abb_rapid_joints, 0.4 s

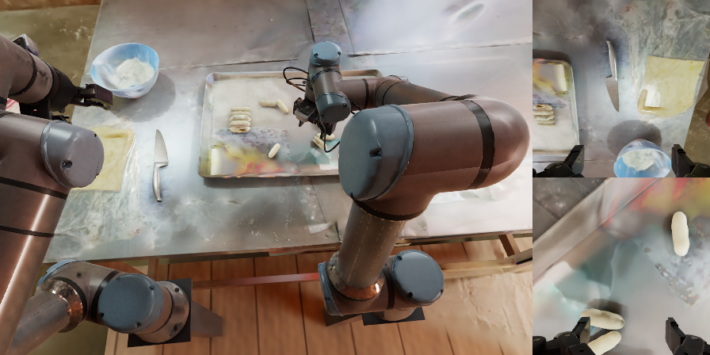R joints 91 -76 114 -128 -90 45, 508 -170 70, 0 0 -100, 69 73 0, 78. L joints 72 -126 113 -102 -81 -14, 373 371 405, 46 2 -89, 1 100 3, 87. Camera -108 19 927, 47 -3 -88, -8 -100 -1
T_ROB_R: MoveAbsJ [90.5,-76.0,114.3,-127.8,-89.5,44.5], vmax, fine, tool0;
T_ROB_R: g_MoveTo 77.7;
T_ROB_L: MoveAbsJ [71.7,-125.8,112.7,-101.8,-80.7,-14.4], vmax, fine, tool0;
T_ROB_L: g_MoveTo 87.4;

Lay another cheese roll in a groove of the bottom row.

T_ROB_R: MoveAbsJ [86.9,-77.9,118.5,-130.6,-89.5,51.1], vmax, fine, tool0;
T_ROB_R: g_MoveTo 78.1;
T_ROB_L: g_MoveTo 87.5;
